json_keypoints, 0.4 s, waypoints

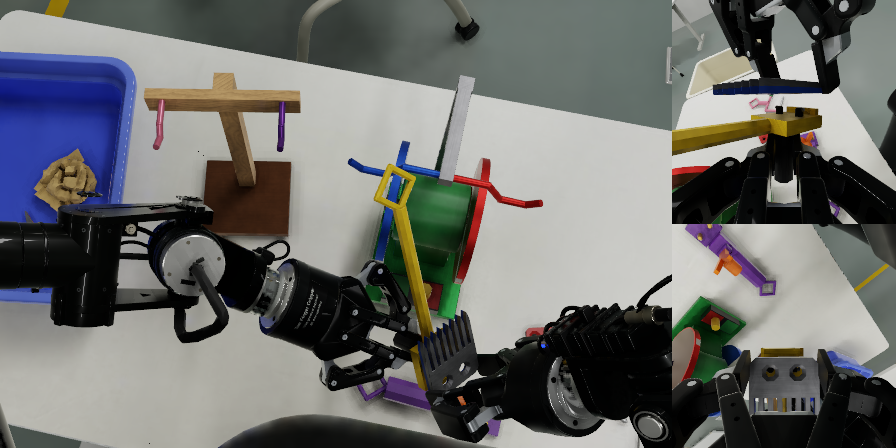R 234 -50 262, 6 48 -88, -75 60 28, 62. L 261 -6 242, 1 -87 -49, -94 16 -30, 17. Camera 78 32 1034, 35 9 -93, 25 -97 0
{"right": {"points": [227.4, -108.0, 367.1, 264.8, -75.2, 250.4, 203.6, -25.7, 273.5]}, "left": {"points": [259.7, 98.8, 300.2, 243.4, -3.0, 236.0, 278.6, -8.9, 247.3]}}

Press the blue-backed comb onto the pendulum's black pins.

{"right": {"points": [230.3, -103.5, 365.0, 252.0, -58.3, 254.0, 221.5, -33.1, 266.0]}, "left": {"points": [260.2, 100.4, 298.9, 252.4, -2.7, 237.2, 271.2, -5.8, 243.2]}}
